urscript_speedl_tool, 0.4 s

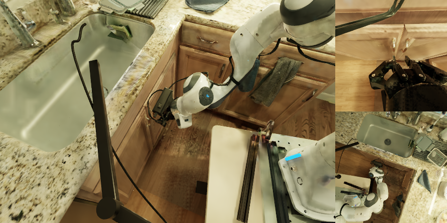R -42 789 451, -53 82 20, 38 2 92, 39. Camera 520, 0 85 53, 100 0 0

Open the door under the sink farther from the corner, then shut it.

speedl(in_tool([0.041, -0.031, 0.068, 0.00, 0.00, -0.01]), a=5)
rq_move(143)
